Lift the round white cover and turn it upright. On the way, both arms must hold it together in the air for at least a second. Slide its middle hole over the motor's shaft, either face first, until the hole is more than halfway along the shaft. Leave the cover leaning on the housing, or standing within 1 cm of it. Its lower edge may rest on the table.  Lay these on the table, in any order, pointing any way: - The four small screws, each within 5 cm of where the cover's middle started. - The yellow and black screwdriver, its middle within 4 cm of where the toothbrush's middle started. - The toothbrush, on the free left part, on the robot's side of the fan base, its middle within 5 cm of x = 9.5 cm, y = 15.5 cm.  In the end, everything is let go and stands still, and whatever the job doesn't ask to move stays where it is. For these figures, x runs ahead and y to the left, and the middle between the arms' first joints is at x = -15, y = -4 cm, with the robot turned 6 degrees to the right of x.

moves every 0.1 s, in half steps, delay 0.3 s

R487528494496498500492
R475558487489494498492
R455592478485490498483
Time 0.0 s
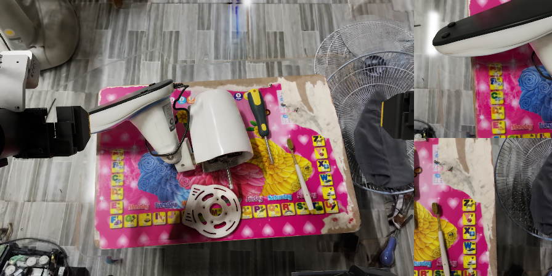C571 R576607297497587549600501504094 L434611294500588547600499502094

R443608470484490495486
R437618464483490497480
R440622464481492496486
R445622464481494496480
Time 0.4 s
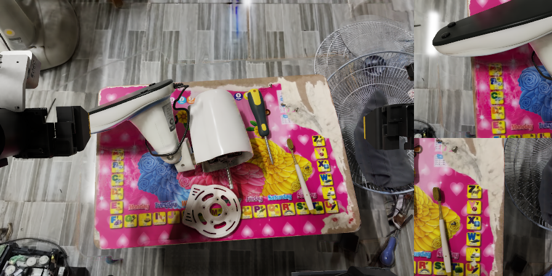C571 R571620295495591541600501509077 L434611294500588547600499502094

R443620466481494496486
R450606470484496495484
R456594476486498496491
R470568484488500497492
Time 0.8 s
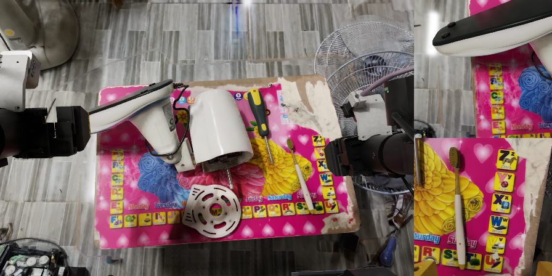C571 R559646289494596527598501520047 L434611294500588547600499502094

R479552488489502498500
R489524496
R494510499
R495502501
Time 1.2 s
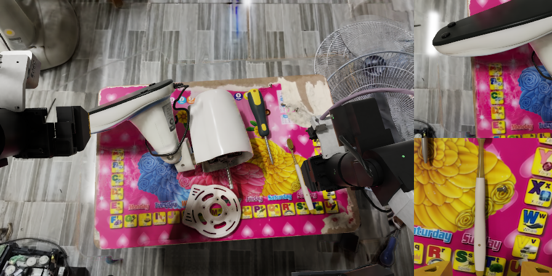C571 R553659285495598519597501523035 L434611294500588547600499502094

R496500502
R496500502
hold
hold
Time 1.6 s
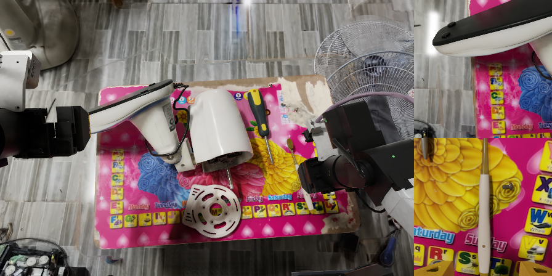C571 R552660285495598519597501522035 L434611294500588547600499502094

hold
hold
hold
R500536496
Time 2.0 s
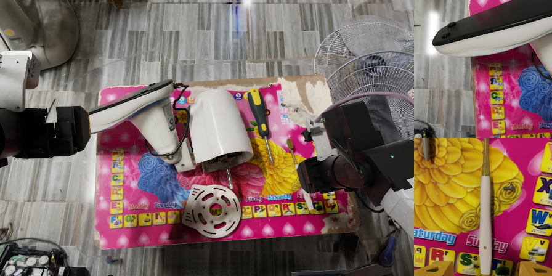C571 R552660285495598519598501522035 L434611294500588547600499502094

R500572493
R503598488
R502604489
R500580496
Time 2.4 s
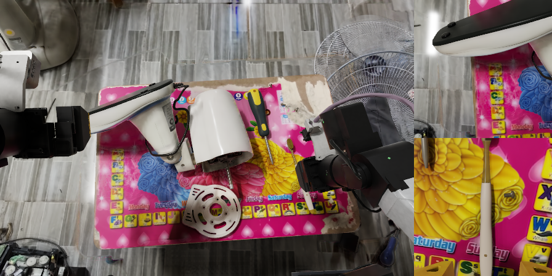C571 R551663286494598521598501522035 L434611294500588547600499502094

R501556494
R501530498
R500520500
R500510500
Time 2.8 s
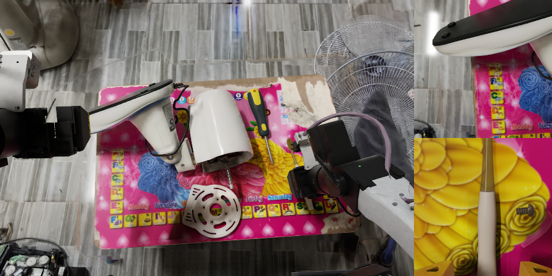C571 R551680286495598520598501522035 L434611293500588547600499502094

R501506498
hold
hold
R501502498500500500466
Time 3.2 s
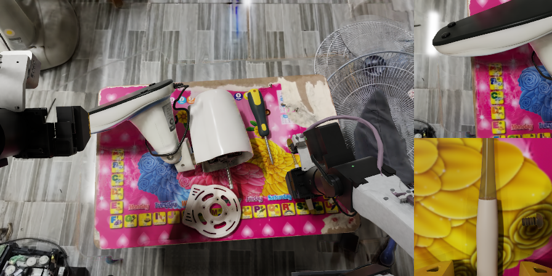C571 R551682286495598519598501522035 L434611293500588547600499502094

R501502498500500500466
R501500498500500500489
R501500498500500500490
R501500498500500500490
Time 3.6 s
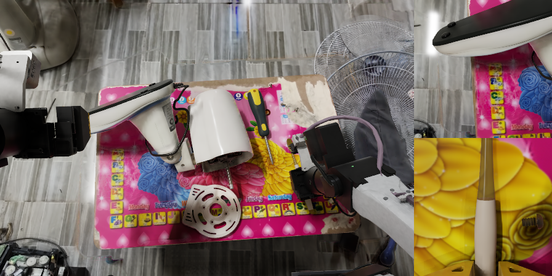C571 R551683286495598519598501522011 L434611293500588547600499502094

R501500498500500500490
R501470498
R498440499
R491398504504498500490
R477364526514496504490
R451348527519484507490
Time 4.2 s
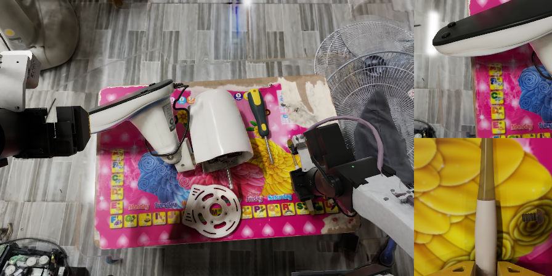C571 R552682283496599516598501522011 L434611293500588547600499502094

R431350514517476506490
R407362495515464507490
R392372489515458507490
R373402482514450508490
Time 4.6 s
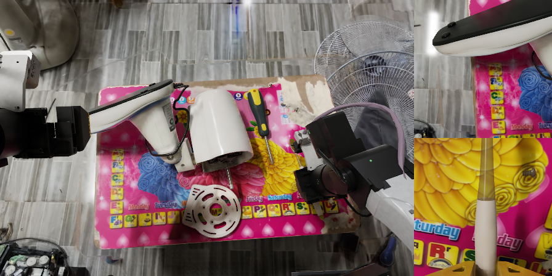C571 R547662280496599512595500530011 L434611293500588547600499502094

R358428480511446509490
R353470477504446505490
R350492477502448504490
R348508485504450505490
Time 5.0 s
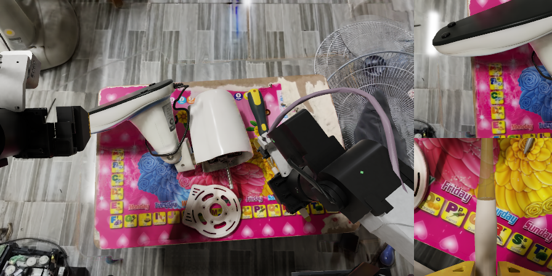C571 R527647276489598515582500558011 L434611293500588547600499502094

R344514492503452507490
R348526500503456507490
R349536507503460507490
R354546514501466505490
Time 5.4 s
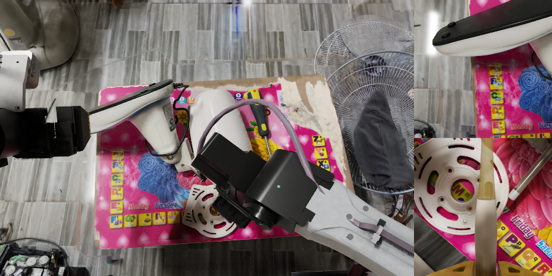C571 R503651271487599511562500579011 L434611293500588547600499502094

R355554520501470505490
R358560522500472507490
R361564521500474507490
R387566516500480507490
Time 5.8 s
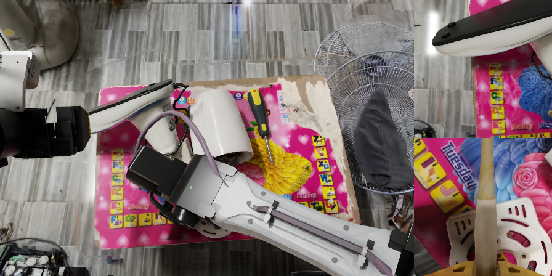C571 R482660273486599509548499588011 L434611293500588547600499502094

R411568512499484509490
R442552507499490506490
R456536506499492506490
R465514504499494509490
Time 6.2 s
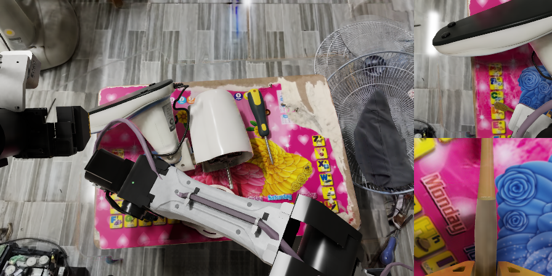C571 R463677276485599508538498592011 L434611293500588547600499502094

R468502502501494510490
R477500500499494506490
R480500498498494503490
R482498499498496503490
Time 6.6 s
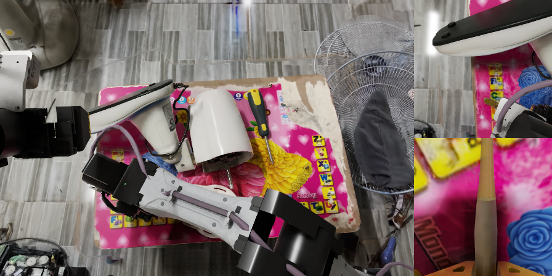C571 R460682277485598508537499593011 L434611293500588547600499502094

R482498499498496503490
R482500499498496503490
R482498499498496503490
R486500496498496503490
R490500497
R493500496
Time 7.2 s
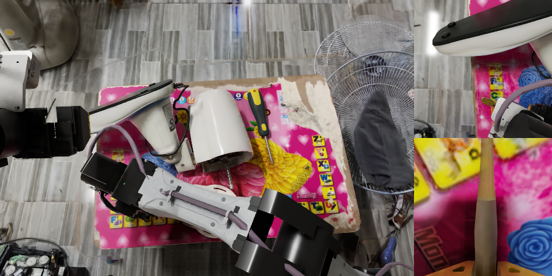C571 R458683278483598508537499593011 L434611293500588547600499502094

R495500497
R497500498
hold
hold
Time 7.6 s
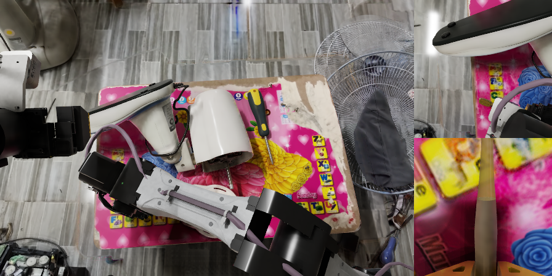C571 R457682277483598507536499593011 L434611293500588547600499502094

R498500499499500502520
R498500499500500500520
R501500498500500500515
R503496502
R504496505
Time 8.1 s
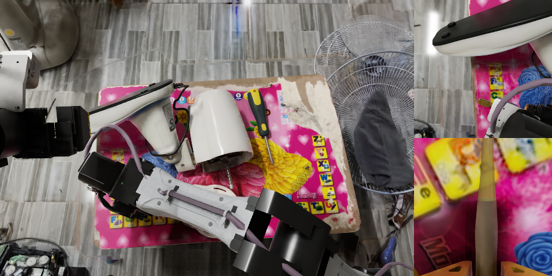C571 R457683277482598506535500594022 L434611293500588547600499502094

R504496505
R508472502
R513446501
R530420497500518500500
R538394495501534505500
R548388494501560510500
R565402490500578507500
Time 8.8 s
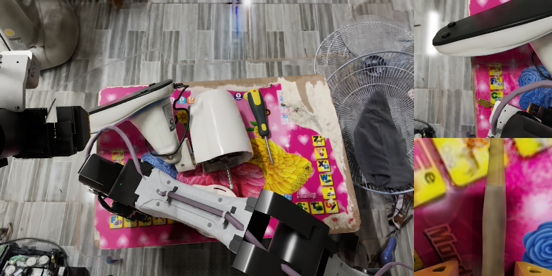C571 R460683275488599503535501593029 L434611293500588547600499502094

R581436486495590501500
R588458485493598496500
R592464488493602496500
R591462489495604497500
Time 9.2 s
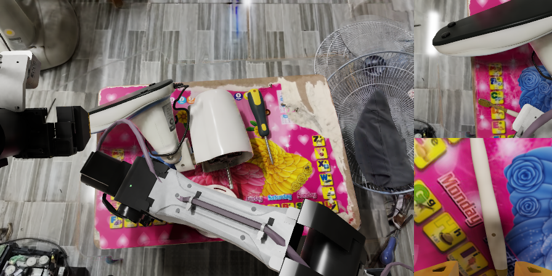C571 R466669272485599505557504582029 L434611293500588547600499502094

R591462492497604498508
R593468493497604498508
R595474497497604498511
R597480498495604497507
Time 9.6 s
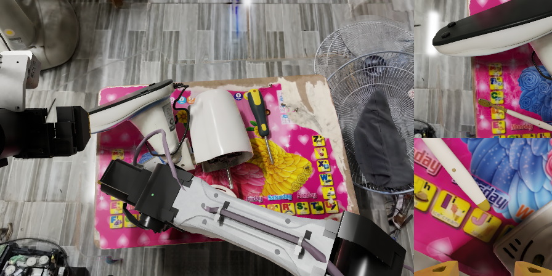C571 R479665267493600504590505543033 L434611293500588547600499502094

R598484496495604497511
R596488495495602497508
R589490493495594497509
R577492493495584497506
